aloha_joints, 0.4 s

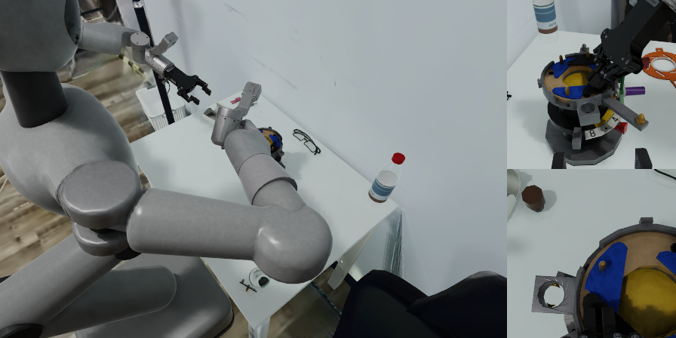R joints 81 42 -97 -116 113 26 -47, 447 -17 172, 54 36 -76, 54 -84 -1, 5. L joints -87 80 113 -101 -71 -14 -46, 397 169 247, 28 -91 -31, -96 -29 0, 50. Camera 21 -565 878, 39 49 -78, 78 -63 0
[-1.526, 1.391, 1.974, -1.771, -1.234, -0.236, -0.794, 0.71, 1.418, 0.738, -1.701, -2.028, 1.970, 0.456, -0.822, 0.07]

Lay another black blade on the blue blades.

[-1.526, 1.391, 1.974, -1.771, -1.234, -0.236, -0.794, 0.71, 1.409, 0.713, -1.697, -2.030, 2.007, 0.427, -0.892, 0.00]
